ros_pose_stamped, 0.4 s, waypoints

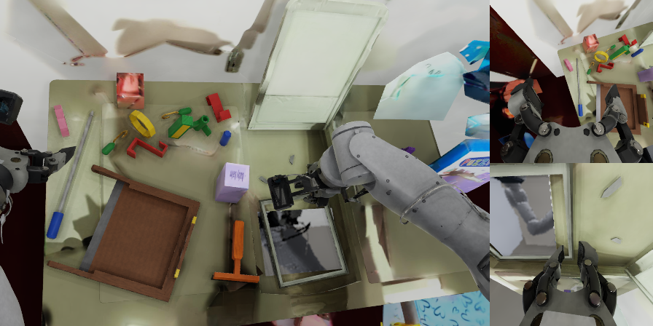R 419 -197 3, 1 0 -100, 99 12 1, 25. L 455 344 211, 78 -22 -59, -27 -96 1, 121. Camera 157 193 866, 35 -26 -90, -10 -97 24
right_pose: {position: {x: 0.4193, y: -0.1966, z: 0.0029}, orientation: {x: 0.665, y: 0.747, z: 0.005, w: 0.002}}
right_gripper: {position: 0.0252}
left_pose: {position: {x: 0.4546, y: 0.3444, z: 0.2114}, orientation: {x: 0.884, y: -0.119, z: 0.448, w: 0.064}}
left_gripper: {position: 0.1206}

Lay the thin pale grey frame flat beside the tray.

right_pose: {position: {x: 0.4177, y: -0.1961, z: -0.0126}, orientation: {x: 0.663, y: 0.748, z: 0.003, w: 0.001}}
right_gripper: {position: 0.0207}
